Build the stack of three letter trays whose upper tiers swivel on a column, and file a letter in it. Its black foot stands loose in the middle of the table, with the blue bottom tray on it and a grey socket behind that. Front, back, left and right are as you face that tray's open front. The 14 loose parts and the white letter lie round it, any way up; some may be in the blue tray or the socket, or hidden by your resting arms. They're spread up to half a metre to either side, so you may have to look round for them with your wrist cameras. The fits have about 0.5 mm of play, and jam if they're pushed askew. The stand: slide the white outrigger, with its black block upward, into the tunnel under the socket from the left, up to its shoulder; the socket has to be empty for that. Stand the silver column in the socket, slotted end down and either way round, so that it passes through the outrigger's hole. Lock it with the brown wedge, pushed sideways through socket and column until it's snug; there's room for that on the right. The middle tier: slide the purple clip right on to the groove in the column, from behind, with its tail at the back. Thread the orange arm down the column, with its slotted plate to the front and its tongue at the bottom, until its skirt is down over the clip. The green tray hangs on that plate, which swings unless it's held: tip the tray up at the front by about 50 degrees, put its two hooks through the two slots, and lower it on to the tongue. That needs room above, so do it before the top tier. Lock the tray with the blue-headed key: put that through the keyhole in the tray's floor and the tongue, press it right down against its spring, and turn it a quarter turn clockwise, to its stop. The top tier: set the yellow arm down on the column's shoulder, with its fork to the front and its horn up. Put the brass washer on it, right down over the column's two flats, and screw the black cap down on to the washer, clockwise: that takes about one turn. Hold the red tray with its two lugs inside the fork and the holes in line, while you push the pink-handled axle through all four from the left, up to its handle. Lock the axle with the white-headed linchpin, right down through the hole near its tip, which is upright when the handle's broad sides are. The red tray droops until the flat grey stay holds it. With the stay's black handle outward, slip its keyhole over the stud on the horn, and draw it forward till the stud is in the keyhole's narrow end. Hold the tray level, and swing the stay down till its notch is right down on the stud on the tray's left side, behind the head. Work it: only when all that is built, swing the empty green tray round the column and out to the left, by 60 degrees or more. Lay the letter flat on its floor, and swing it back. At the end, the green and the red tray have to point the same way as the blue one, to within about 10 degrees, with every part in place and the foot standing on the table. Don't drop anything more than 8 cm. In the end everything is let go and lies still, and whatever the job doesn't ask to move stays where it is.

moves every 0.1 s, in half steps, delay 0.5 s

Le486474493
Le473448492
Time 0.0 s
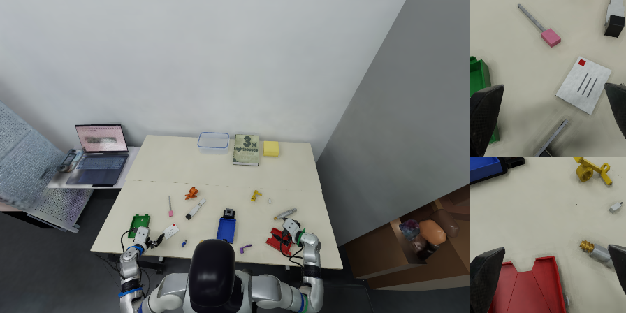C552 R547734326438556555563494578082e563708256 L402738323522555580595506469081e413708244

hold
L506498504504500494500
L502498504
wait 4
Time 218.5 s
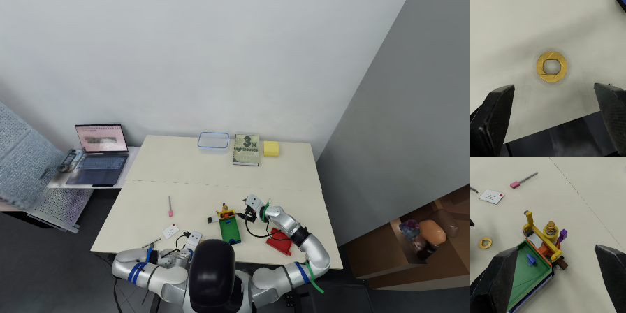C552 R503700335423550539545500589060e566675281 L455745306520586547593500462064e406681279

L499512514
L503512512
L503514512
L501514514
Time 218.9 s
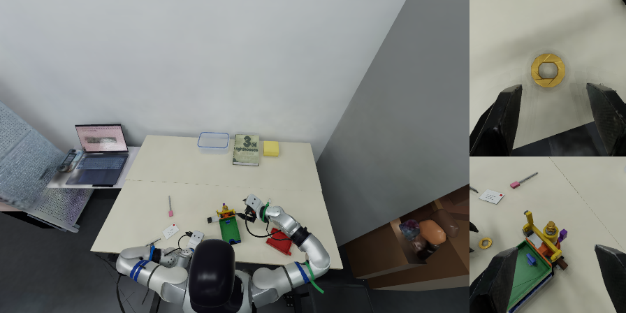C552 R503700335423550539545500589060e566675281 L457749307520587545593498463051e407684282

L501514514
L503510510
L501504508
L500502504
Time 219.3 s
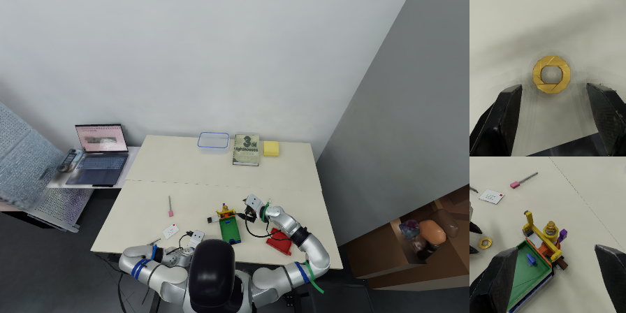C552 R503700335423550539545500589060e566675281 L457752309519587545593499464051e408686283

hold
hold
hold
L500502502500502502460
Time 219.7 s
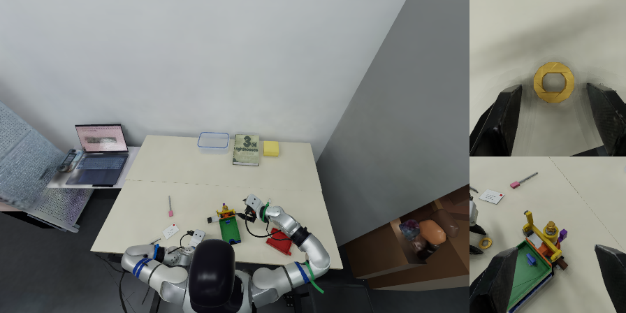C552 R503700335423550539545500589060e566675281 L457754310518587546593499464051e409688284

L500502502500502502460
L502502498498502500463
L500502498498502500467
L500502498498502500467
L500502498500502500467
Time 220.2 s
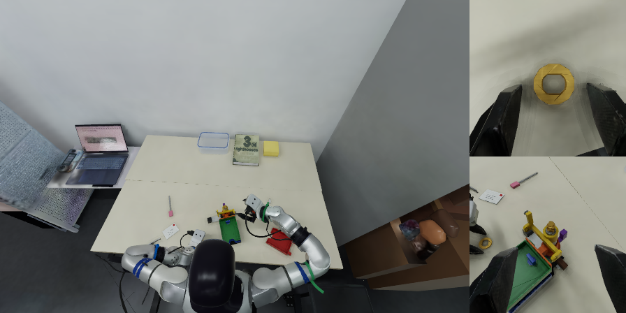C552 R503700335423550539545500589060e566675281 L457754311518586547593500464044e409688284

hold
hold
hold
hold
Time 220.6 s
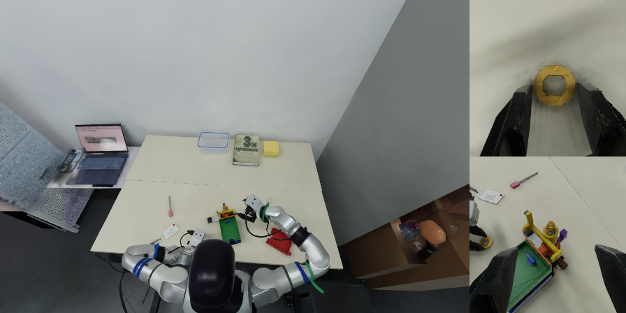C552 R503700335423550539545500589060e566675281 L457754311518586547593500464034e409688285

R502504498502500504500 L500476502500504500490
R502506496504498506500 L504450506504506498490
R504506496505498508500 L509426515508514497490
R502504494506498506500 L516418521513518493490
R502506494504498506500 L516416525515522493490
R498504496 L513444515508516495490
R500506496504498504500 L518450521508522497490
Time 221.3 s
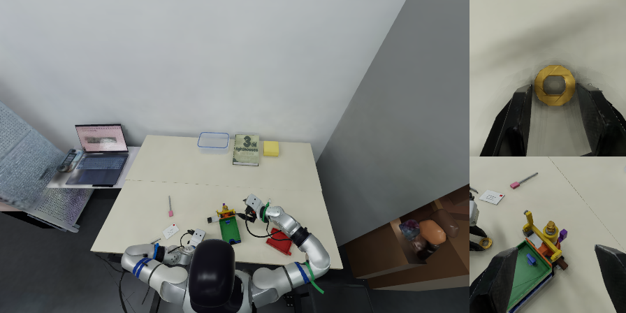C552 R503701335422549540546501589060e566675280 L457752311519586547592500461034e409686284

R502508496504498506500 L526446532508528497490
R502508494504498506500 L519446538510524499490
R502506494504498506500 L521450540510528501490
R504508494505500508500 L529446546510532501490
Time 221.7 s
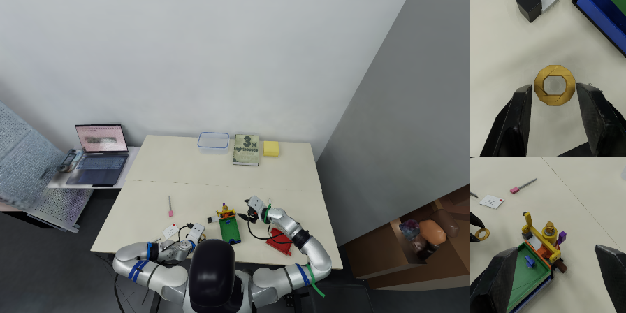C552 R504701335420544541546500589060e566676278 L459739315527582550588501452034e407677281

R504508496504500506500 L523456540510524501490
R502506496504500506500 L523456544508524503490
R502506496504498506500 L528450548508530503490
R502508494504498506500 L524452548510524503490
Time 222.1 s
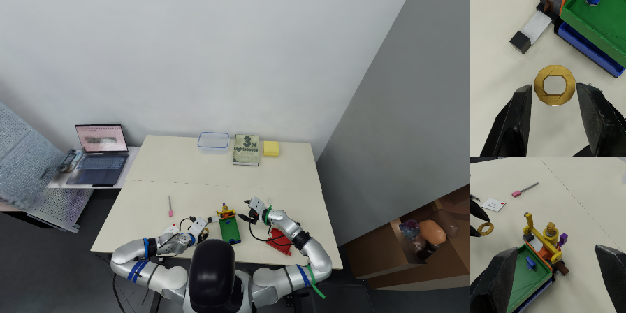C552 R504702335418540541545500589060e567677277 L463731319537580548578502438034e408673281

R504508494504498506500 L522452552508522505490
R504508496504500506500 L530448554506526504490
R506510496504500506500 L541438567506532506490e548492558
R504508496504500506500 L537440571505528508490e552490556
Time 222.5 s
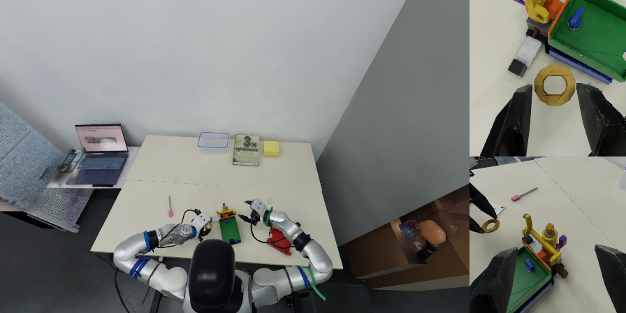C552 R505703335417536542545500589060e567678276 L468724324545579542565503424034e410671285

R502506496504500506500 L529444562506520506490
R500506496 L526462558504514506490
R502506496 L524478550502512506490
R502506496500498502500 L525488546500512506490
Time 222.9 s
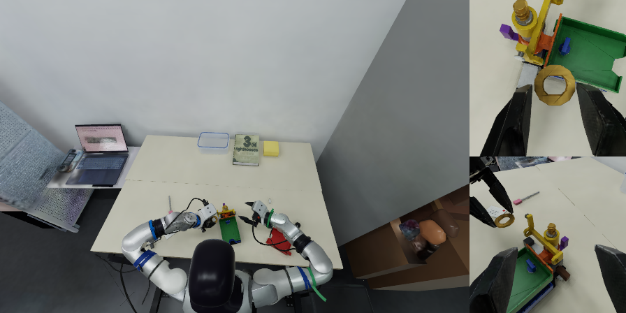C552 R505704334415532542545501589060e568679276 L474718330549581532549505413034e416669293

R502506496 L517486543502508504490
R500504496 L513484535504506500490
R500506496500500502500 L512486529506502500490
R500506496 L512488523506502500490
